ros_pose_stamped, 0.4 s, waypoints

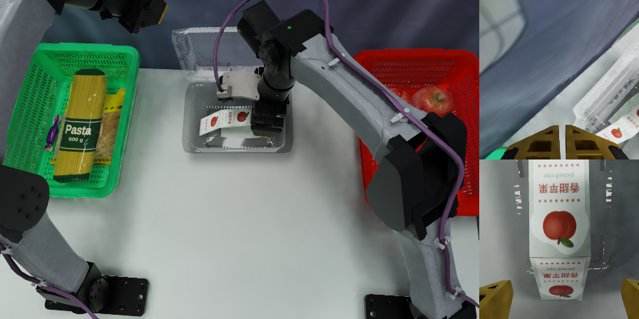R 378 2 95, 1 21 -98, 100 0 1, 74. L 478 185 271, 49 -43 -76, -67 -74 -1, 0. Camera 55 1 725, 32 6 -95, 6 -100 -4
right_pose: {position: {x: 0.3780, y: 0.0023, z: 0.0954}, orientation: {x: -0.705, y: -0.702, z: -0.076, w: 0.070}}
right_gripper: {position: 0.0740}
left_pose: {position: {x: 0.4781, y: 0.1854, z: 0.2714}, orientation: {x: 0.874, y: -0.339, z: 0.326, w: 0.122}}
left_gripper: {position: 0.0000}

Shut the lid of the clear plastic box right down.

right_pose: {position: {x: 0.3711, y: -0.0033, z: 0.1349}, orientation: {x: -0.703, y: -0.705, z: -0.070, w: 0.067}}
right_gripper: {position: 0.0743}
left_pose: {position: {x: 0.4982, y: 0.1411, z: 0.2720}, orientation: {x: 0.885, y: -0.328, z: 0.307, w: 0.121}}
